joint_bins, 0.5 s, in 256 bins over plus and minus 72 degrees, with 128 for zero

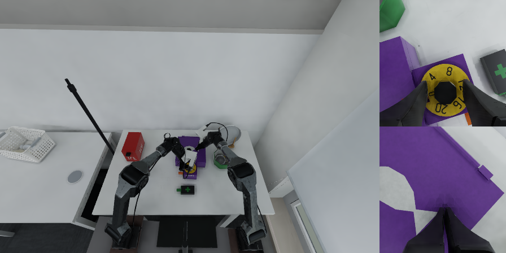R joints 20 125 -102 13 47 -31, 489 -87 85, 34 27 -90, 68 -74 4, 0. L joints -32 119 -96 -32 66 89, 333 -20 96, -12 -44 -89, -95 30 -3, 43. Camera -96 -5 934, 66 -1 -75, 1 -100 2

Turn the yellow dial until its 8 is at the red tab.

128 128 128 128 128 128 0 128 128 128 128 128 128 112
